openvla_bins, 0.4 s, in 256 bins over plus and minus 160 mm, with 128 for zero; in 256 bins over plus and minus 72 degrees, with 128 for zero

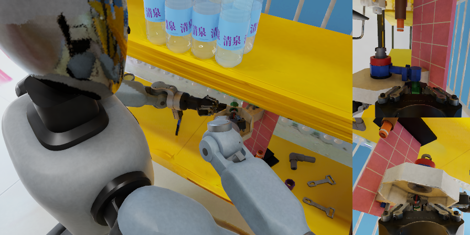R 195 -2 927, 29 -24 93, -95 3 31, 14. L 197 -24 985, 89 20 -41, 44 -63 64, 15. Camera 924, 0 -70 -71

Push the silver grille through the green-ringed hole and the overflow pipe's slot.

129 125 131 128 128 128 0 128 128 128 128 128 128 0
